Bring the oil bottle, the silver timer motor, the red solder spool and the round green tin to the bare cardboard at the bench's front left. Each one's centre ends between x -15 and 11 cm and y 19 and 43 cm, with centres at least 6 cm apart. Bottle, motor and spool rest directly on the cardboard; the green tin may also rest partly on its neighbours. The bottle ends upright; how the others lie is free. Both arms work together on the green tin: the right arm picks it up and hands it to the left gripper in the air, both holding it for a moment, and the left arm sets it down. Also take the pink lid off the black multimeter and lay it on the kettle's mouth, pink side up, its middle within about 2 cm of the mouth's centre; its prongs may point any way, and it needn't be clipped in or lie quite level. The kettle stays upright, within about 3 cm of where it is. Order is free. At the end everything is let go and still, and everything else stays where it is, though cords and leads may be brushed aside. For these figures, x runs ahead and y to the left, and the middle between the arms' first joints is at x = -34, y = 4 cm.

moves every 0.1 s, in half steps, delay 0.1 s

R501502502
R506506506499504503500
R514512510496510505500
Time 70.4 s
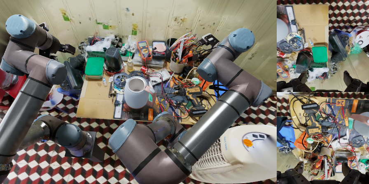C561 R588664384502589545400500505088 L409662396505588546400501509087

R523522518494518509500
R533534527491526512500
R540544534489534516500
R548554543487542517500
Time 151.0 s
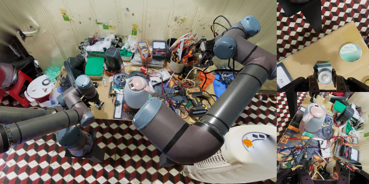C561 R578672394466591525479466592063 L436757366504600506417500555035

L500518500498500501540
L500512500498500501540
L500508500498500501540
L500506500499500498540
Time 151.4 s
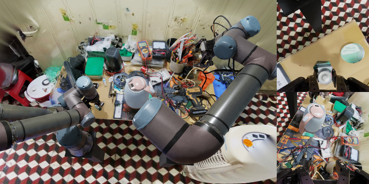C561 R578672394466591525479466592063 L436760366504600506417500555039

L500504500499500498540
L500502500500500500527
L500490500500500500511
L500476500500500500508
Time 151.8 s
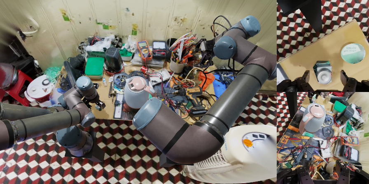C561 R578672394466591525479466592063 L436760366504600506417500555078

L500466500
L501456502
L501452502
L501450502
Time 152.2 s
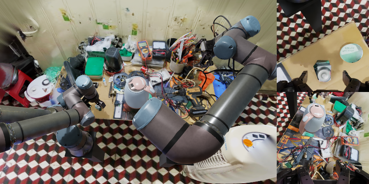C561 R578672394466591525479466592063 L436757366504600505417500555084

L501462502
L501472502
L501482502
L501490502
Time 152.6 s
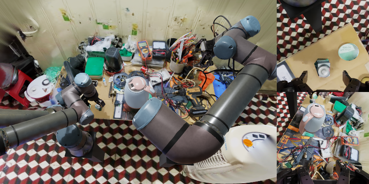C561 R578672394466591525479466592063 L436753366504600505417500555084

L501494502
L501496502
hold
hold
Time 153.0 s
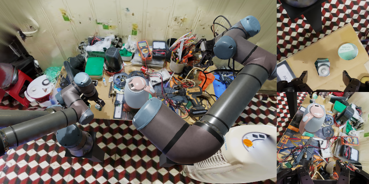C561 R578672394466591525479466592063 L436752366504600505417500555084

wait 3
L502494503
L515480517
L531456535501498502500
L552428557501496502500
L571400580502494503500
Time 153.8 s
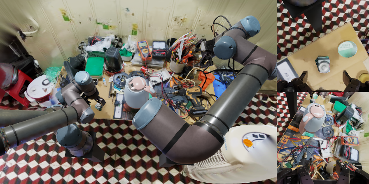C561 R578672394466591525479466592063 L438749368504600506417500555084

L592376603502492503500
L606354620503490505500
L618338636503490505500
L626328645504490507500
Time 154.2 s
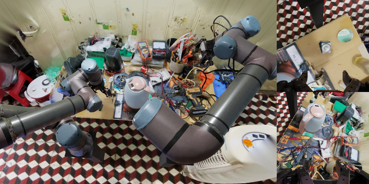C561 R578672394466591525479466592063 L448735379503600507415498553084

L629324651504490507500
L598366616503492505500
L595370615503492505500
L594372613503492505500
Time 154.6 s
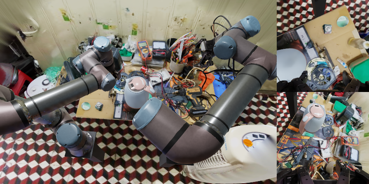C561 R578672394466591525479466592063 L462715396500600509413495549084

L597368618503490505500
L596370620505490504500
L589380612504492502500
L577396598504492502500
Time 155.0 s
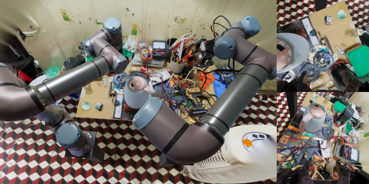C561 R578672394466591525479466592063 L474700410498599510412493546084

L561418580502494503500
L546440559
L528464537
L516480523
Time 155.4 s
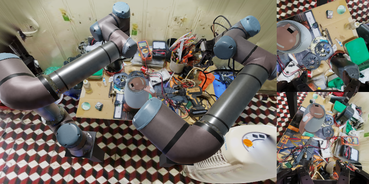C561 R578672394466591525479466592063 L482689420496599511410492544084

L509492511
L503498505
hold
hold
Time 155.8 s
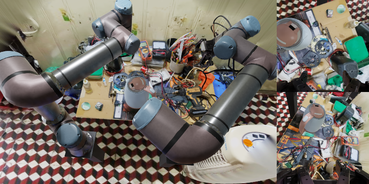C561 R578672394466591525479466592063 L483687422496599512410491543084

hold
L509516511
L528556537
L554614572
L575680606
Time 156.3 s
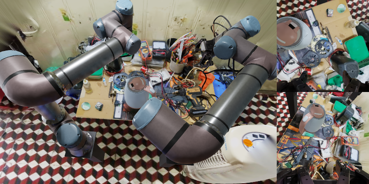C561 R578672394466591525479466592063 L484689423496599511410491543084

L588744629
L570706605
L564734604
L552742595
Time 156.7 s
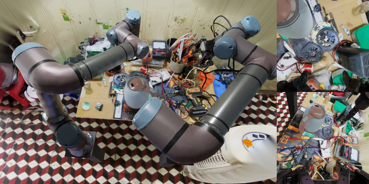C561 R578672394466591525479466592063 L494712437496599511410491543084

L537694571
L529688562
L518650543
L511606529
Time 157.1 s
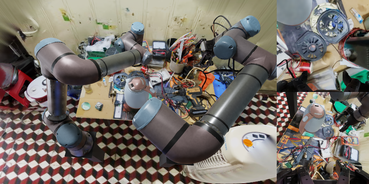C561 R578672394466591525479466592063 L499737447496599512410491543084

L506568517
L503538508
L501520502
L500510500
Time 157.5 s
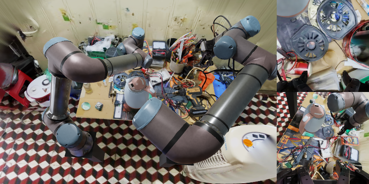C561 R578672394466591525479466592063 L500747450496599512410491543084

L499506498
hold
hold
hold
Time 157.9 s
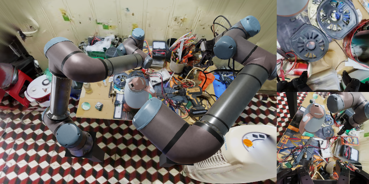C561 R578672394466591525479466592063 L500748450496599511410491543084

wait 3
L508504497
L514512492
L520520487500498500500
L525526484
L527530483
L527532483500496500500
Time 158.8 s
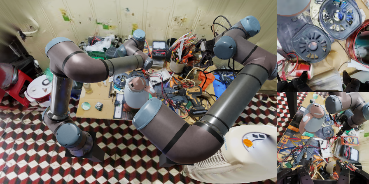C561 R578672394466591525479466592063 L502750448496599511410491543084

L529530482
L532530483
L534526483
L538522486
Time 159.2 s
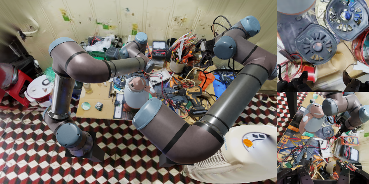C561 R578672394466591525479466592063 L505754446496599511409491542084

L539516487
L543510490
L544506491
L547504492
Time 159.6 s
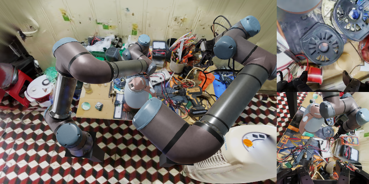C561 R578672394466591525479466592063 L510756444496599511409491541084

L544506491
L545508493
L537518496
L529526498
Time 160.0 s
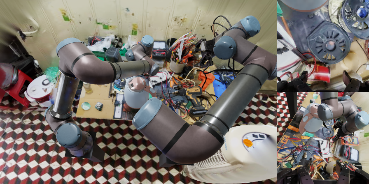C561 R578672394466591525479466592063 L515756443496599511409491541084

L519530500
L513530502
L508526502
L507522503
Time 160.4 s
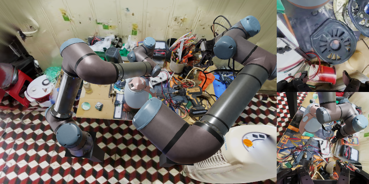C561 R578672394466591525479466592063 L517760443495599511409491541084

L504518502
L503514501
L503510501500500500460
L500508500500500500460
